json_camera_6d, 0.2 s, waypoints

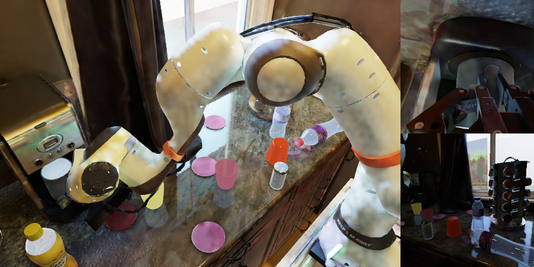R -370 165 821, -51 22 83, -58 62 -53, 17. Camera 749, 0 -75 -66
{"arm": {"position": [-0.370, 0.165, 0.821], "rotation": [0.633, 0.751, 0.189, -0.581, 0.621, -0.526], "gripper": 0.017}}

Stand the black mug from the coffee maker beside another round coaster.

{"arm": {"position": [-0.364, 0.156, 0.806], "rotation": [0.626, 0.759, 0.180, -0.597, 0.614, -0.517], "gripper": 0.000}}
